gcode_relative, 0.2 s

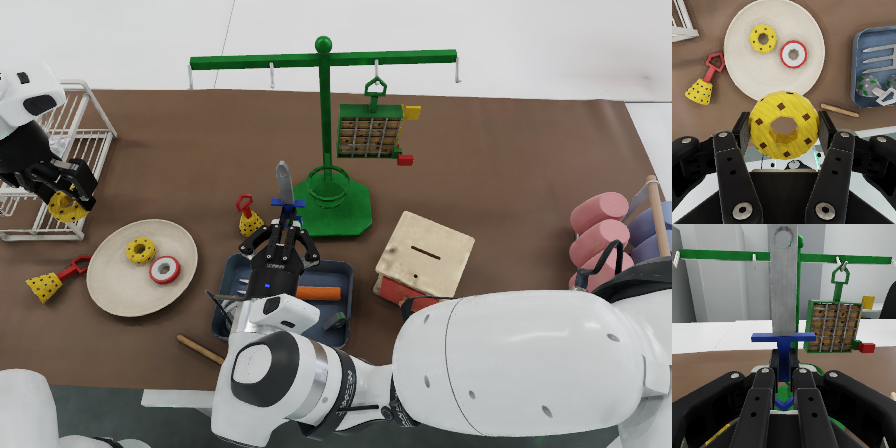R 383 93 234, 99 -10 1, -10 -99 0, 12. L 348 409 314, 2 -3 -100, -16 -99 2, 59. Camera -14 -2 856, 52 2 -85, 3 -100 0

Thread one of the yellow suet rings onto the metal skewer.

T1 G91 G1 X0.0 Y0.0 Z0.0 A0.0 B0.0 C0.0 S0.0
T2 G91 G1 X1.5 Y-10.3 Z46.7 A0.0 B0.2 C4.5 S58.7
